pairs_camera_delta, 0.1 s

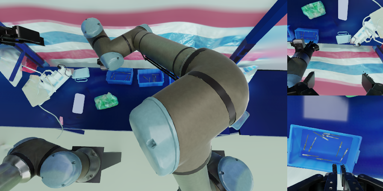R -176 -162 810, 3 27 96, -99 10 0, 9. L -351 -162 431, 4 -14 99, -100 1 4, 88. Camera 768, -3 -36 -93

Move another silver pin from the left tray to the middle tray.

R: position x=+1 y=+8 z=+8 rotation rx=-1.4 ry=+1.6 rz=+5.5 grip=+1
